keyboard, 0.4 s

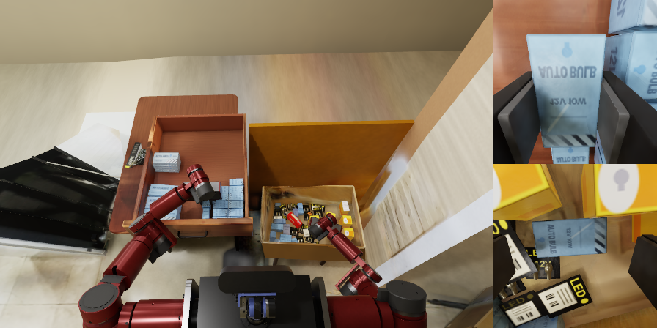R 373 1485 552, 6 98 17, 95 0 -32, 78. L -182 1145 560, 2 100 7, 100 -2 2, 31. Camera 1184, -1 84 55, 100 1 0

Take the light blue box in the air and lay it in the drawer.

R> x1 L> a1 f4 z15
